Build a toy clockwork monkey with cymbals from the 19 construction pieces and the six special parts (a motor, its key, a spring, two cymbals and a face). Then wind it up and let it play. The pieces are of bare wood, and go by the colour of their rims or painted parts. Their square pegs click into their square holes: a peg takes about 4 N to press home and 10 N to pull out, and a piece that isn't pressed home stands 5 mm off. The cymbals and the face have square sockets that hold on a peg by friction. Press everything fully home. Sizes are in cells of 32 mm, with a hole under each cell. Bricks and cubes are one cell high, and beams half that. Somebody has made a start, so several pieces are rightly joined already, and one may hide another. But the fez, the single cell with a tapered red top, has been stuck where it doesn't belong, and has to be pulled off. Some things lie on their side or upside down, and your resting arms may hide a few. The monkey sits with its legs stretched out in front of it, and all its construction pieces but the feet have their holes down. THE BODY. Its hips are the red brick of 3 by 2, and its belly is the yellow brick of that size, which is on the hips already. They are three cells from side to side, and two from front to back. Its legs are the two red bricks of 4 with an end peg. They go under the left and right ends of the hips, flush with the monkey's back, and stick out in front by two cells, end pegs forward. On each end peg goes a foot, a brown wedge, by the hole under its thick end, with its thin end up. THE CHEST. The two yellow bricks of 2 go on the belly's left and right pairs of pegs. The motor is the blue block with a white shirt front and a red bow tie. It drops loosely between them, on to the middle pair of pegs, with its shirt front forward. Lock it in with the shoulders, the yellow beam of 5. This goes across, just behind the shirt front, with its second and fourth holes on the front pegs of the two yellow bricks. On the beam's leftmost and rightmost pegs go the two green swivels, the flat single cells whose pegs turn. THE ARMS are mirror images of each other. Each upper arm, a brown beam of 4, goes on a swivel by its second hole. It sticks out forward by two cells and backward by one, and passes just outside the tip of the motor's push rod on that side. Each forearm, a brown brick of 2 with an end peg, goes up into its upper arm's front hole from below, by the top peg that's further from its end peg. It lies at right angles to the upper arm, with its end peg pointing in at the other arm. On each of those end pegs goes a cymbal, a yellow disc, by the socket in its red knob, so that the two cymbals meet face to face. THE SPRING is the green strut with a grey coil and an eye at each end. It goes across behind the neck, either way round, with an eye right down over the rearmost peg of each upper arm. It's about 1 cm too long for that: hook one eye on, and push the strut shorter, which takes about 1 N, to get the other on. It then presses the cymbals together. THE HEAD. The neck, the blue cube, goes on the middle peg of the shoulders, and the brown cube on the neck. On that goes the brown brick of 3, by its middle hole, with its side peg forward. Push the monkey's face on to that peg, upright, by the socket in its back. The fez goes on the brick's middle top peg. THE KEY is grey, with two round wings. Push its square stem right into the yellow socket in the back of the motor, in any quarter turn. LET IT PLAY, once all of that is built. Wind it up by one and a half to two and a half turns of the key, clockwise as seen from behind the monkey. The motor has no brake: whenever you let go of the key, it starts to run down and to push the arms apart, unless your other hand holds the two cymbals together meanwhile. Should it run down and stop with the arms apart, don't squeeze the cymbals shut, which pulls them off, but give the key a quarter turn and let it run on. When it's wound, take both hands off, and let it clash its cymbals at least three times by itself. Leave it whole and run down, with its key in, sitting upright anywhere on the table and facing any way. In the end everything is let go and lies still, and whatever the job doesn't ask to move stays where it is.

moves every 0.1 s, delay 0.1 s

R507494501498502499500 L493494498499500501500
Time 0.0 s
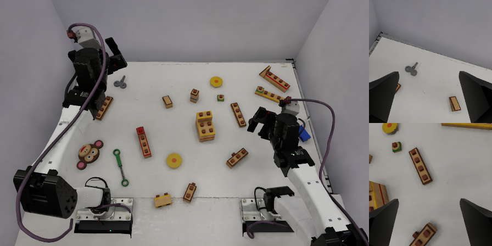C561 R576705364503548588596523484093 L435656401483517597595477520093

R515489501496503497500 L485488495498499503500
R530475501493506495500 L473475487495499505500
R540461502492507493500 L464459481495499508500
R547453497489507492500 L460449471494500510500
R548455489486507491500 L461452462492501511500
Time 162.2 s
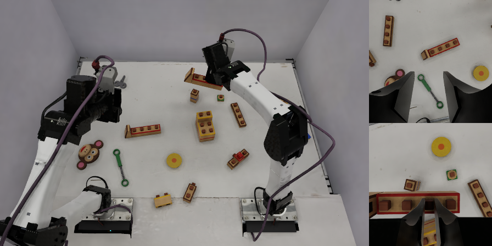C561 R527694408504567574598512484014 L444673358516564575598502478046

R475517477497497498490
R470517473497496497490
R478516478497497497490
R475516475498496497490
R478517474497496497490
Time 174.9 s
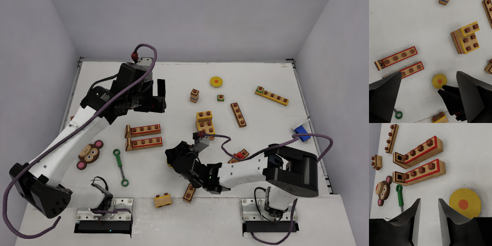C561 R489719341459539582575565507026 L479677367528570565596480480086

L538501519490489500500
L535509515488489502500
L532515510487489505500
L530518507487489506500
L530523503487489507500
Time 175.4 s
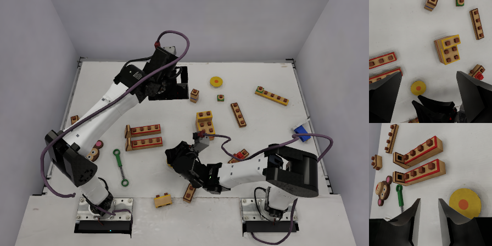C561 R489719341459539582575565507026 L497677376524577559597477491086

L528528501488489508500
L525530499489490509500
L523534497490490510500
L521536495491490510500
L518536494492490510500
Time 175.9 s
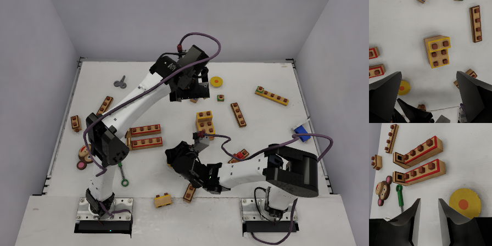C561 R489719341459539582575565507026 L512687379514585551598482502086

L516539492493491510500
L514540492494491510500
L512541492495492510500
L511542492496492509500
L510543492497493509500
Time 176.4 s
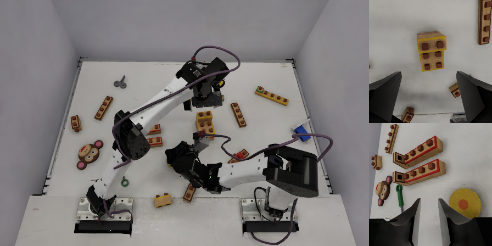C561 R489719341459539582575565507026 L522702377505589545599490510086

L509542492498493509500
L507540494499494508500
L506536495500495507500
L503529497501495506500
L501525498501496506500
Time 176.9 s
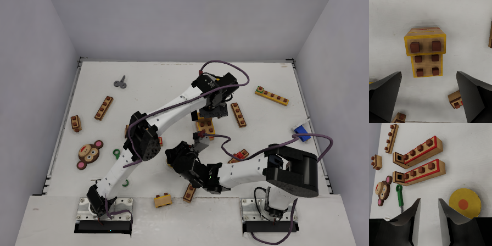C561 R489720341459539582575565507026 L527714375498591542599495515086

L499524498500497506500
L496524499500497506500
L495520500501498506500
L494518501501498505500
L493518501501499505500
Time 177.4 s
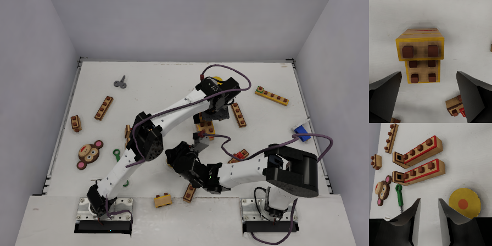C561 R489720340459539582576565507026 L528719375496591542598496517086

L492520501501499505500
L491519502501499505500
L491512502501499505500
L492506503502499504500
L492504502502499504500
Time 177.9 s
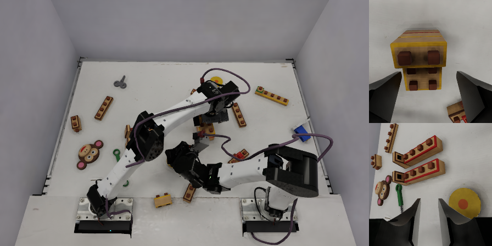C561 R489720340459539582576565507026 L528724375496591541599497517086

L491504502501499504500
L490504501501499505500
L489505500501499505500
L491505499501499505500
L492504499500499504500
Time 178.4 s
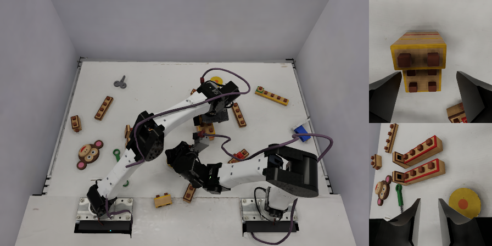C561 R489720340459539582576565507026 L527726376493591542598499517086

L496498501
L498497500
L498498499
L499498499
L500497499
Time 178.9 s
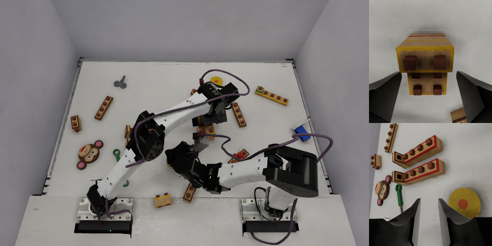C561 R489720340459539582576565507026 L526726376491590542598501518086

L500498499
L501497500
L502497501
L502497501
L502498500
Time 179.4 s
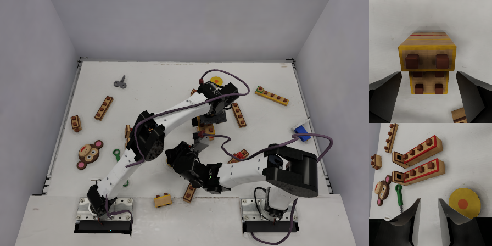C561 R489720340459539582576565507027 L526725376491590542598502518086

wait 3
L503508504501500498500
L505514509502501497500
L503522509502501497500
L502525509501501498500
L500521508
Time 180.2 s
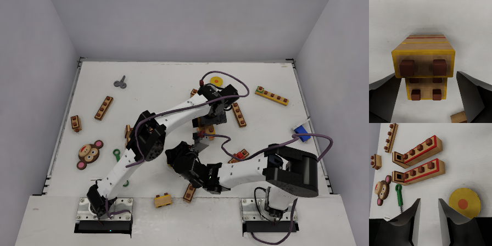C561 R489720340459539582576565507027 L526731376491590542598502518086

L501513508501501498500
L500512505500501499500
L499511503
L499510502499502501489
L498509501499502501489
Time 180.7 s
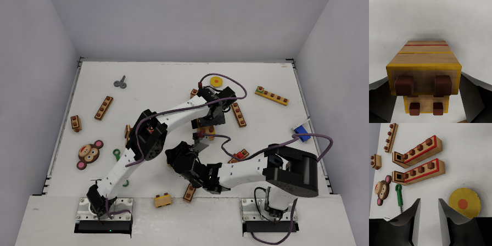C561 R489720340459539582576565507027 L526734378492590543598500519084

L498507501499502501492
L498507501
L499507501
L498507501
L499507501
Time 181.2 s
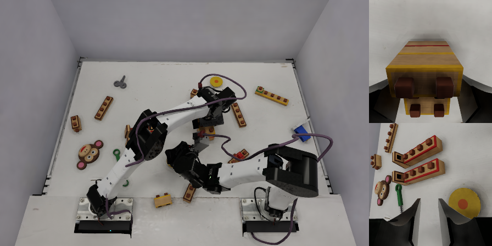C561 R489720340459539582576565507027 L526734378492590543598500518075

L499507500
L500506499499500500460
L500505498499500500460
L500504498499500500460
L500504498499500500460
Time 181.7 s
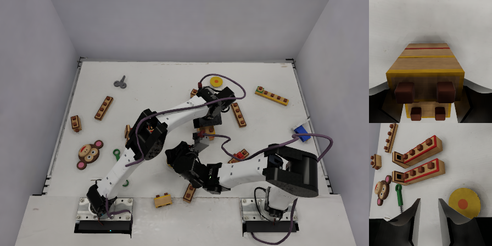C561 R489720340459539582576565507027 L525735378492590543598501518064

L500504498499500500460
L500496498
L500487498
L500475498
L500464498
L499465498
L500468500
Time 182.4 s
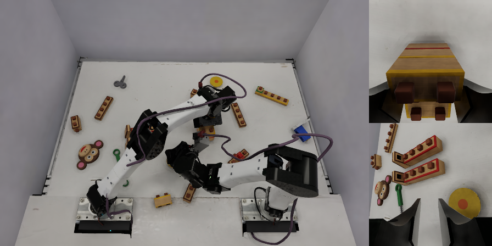C561 R489720340459539582576565507027 L525733378491591541598502517064

L498476499
L499478500
L502478502502500498490
L503477502503500497490
L503480503503500497490
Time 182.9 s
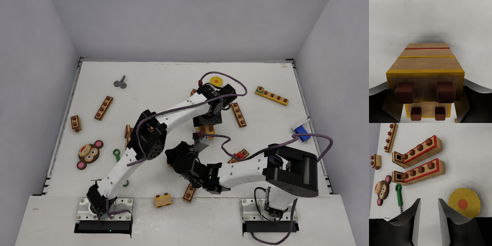C561 R489720340459539582576565507027 L525729377490591541598503517064

L501486501
L500488501
L501488501
L502488502
L502488502
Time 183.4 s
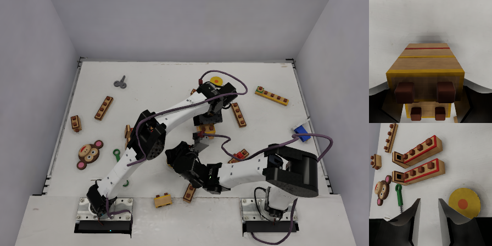C561 R489720340459539582576565507027 L525729377490591540598503517064

L502489502
L501491501
L501494501
hold
L500503501
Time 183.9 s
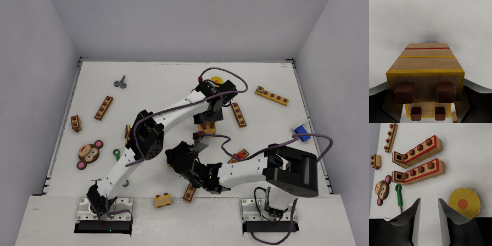C561 R489720340459539582576565507027 L525725378493590542599500517064

L499505500
L499505500
L499504500
L499505500
L499504500
L499504500
L499504500
L499504500
L491500502
L483496505
L470489506
L462478510
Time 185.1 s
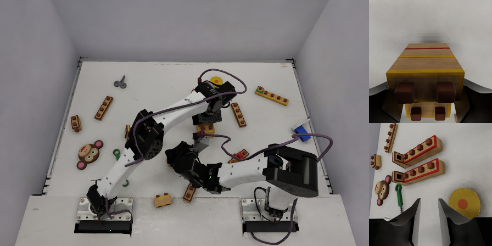C561 R489720340459539582576565507027 L521728377489591540598504517064

L465472511502500497490
L466471510503501496490
L467477506502502496490
L466486501500502498490
L464489498500502498490
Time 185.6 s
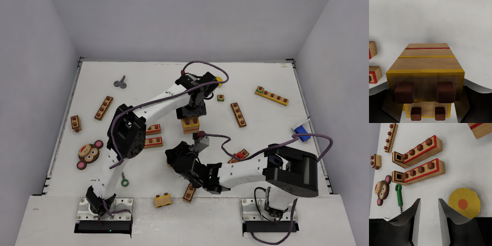C561 R489720340459539582576565507027 L504719380488590542598504519064

L464490497500502497490
L466491495500503496490
L466491493501503496490
L467493493501503496490
L468496491501503496490
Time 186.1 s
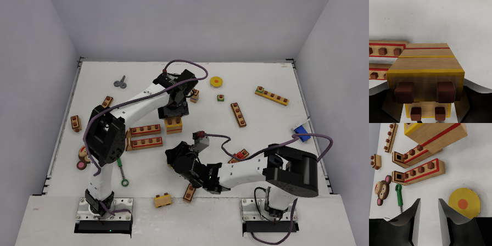C561 R489720340459539582576565507027 L489716377488590541598504519064

L468499489501503497490
L470502489501503497490
L474503489501503497490
L486503495501503496490
L492507497501503496490
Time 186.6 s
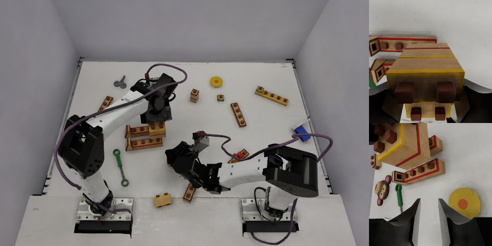C561 R489720340459539582576565507027 L472715371487590542598505519064

L496511498501503496490
L495514497500503497490
L497512498500502497490
L501510502500502496490
L505509503501502496490
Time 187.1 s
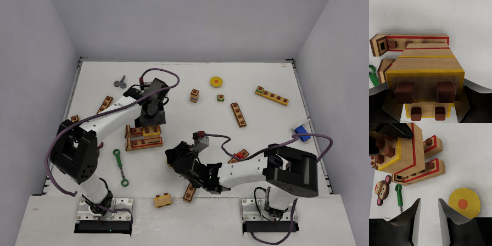C561 R489720340459539582576565507027 L468718369488590543598505518064

L506511503500502496490
L506512503500501496490
L506512503500501496490
L506512503500501496490
L506510502499501497490
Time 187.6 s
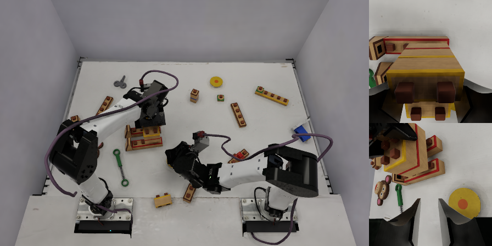C561 R489720340459539582576565507027 L469721370489589544598504517064

L506508502499501497490
L506507502499501497490
L506507502499501497490
L505507501499501497490
L505507501499501497490
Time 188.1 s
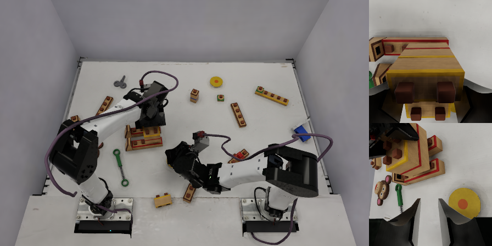C561 R489720340459539582576565507027 L469721370490589544598503517064

L504507500
L503505500
L502504501
L501503500
L500503500
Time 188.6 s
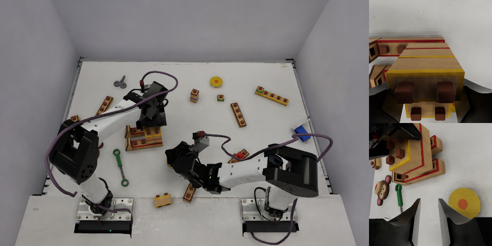C561 R489720340459539582576565507027 L470722370493589544599500516064

L499503500
L499503500
L499502500
hold
hold
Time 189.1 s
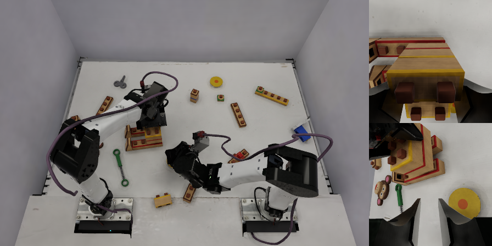C561 R489720340459539582576565507027 L470723370492590543599501516064

hold
L501500500
L502500500501501501490
hold
L502500501
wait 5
L500501500
L500502500
L500503500500500502490
L499505499
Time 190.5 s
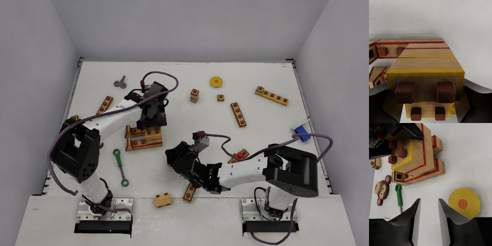C561 R489720340459539582576565507027 L470723371492589544599501516064

L499506498498500502490
L499505498
L499507498498500502490
L499510497497500502490
L499513497496500503490
L498514497496500503490
L498514497496500503490
L498514497496500502490
L498514496496499502490
